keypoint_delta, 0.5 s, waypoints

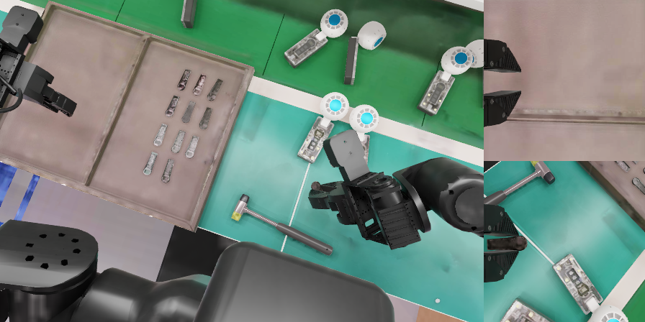R 156 772 70, -22 96 16, 89 13 44, 18. L -390 752 252, -1 100 -1, 95 0 -32, 25. Camera 862, -1 98 18, 100 1 0

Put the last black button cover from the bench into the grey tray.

R413507510480489511419470524 L491499507498500503506501500
